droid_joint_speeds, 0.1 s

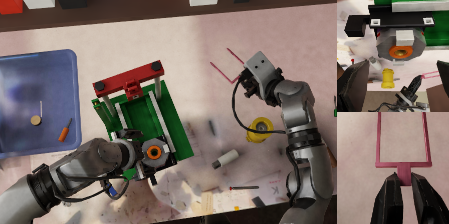R joints -60 -45 26 36 24 44 44, 418 -198 28, 54 38 -75, 59 -81 1, 14. L joints -102 74 -77 -28 96 -59 22, 248 56 96, 15 -48 -87, 97 26 3, 74. Camera 107 22 899, 27 -3 -96, -9 -100 0

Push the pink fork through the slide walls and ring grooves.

[-0.20, -0.22, 0.19, -0.26, -0.04, 0.16, 0.41, 1.00, 0.00, 0.00, 0.00, 0.00, 0.00, 0.00, 0.00, 0.07]
